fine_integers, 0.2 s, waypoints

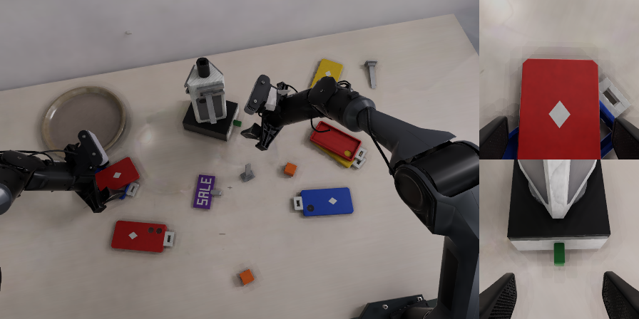R 491 -97 53, 33 55 -76, 86 -52 0, 64. L 433 244 22, 17 -47 -87, -94 -33 0, 80. Camera 116 11 764, 37 -8 -92, -21 -98 0
49110,-9703,5323,-23224,-13130,-8503,6366,43295,24366,2238,22674,-16029,6073,7961

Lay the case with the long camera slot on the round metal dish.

49189,-9626,5335,-23234,-13118,-8450,8006,43295,24366,2238,22635,-16110,6061,2405
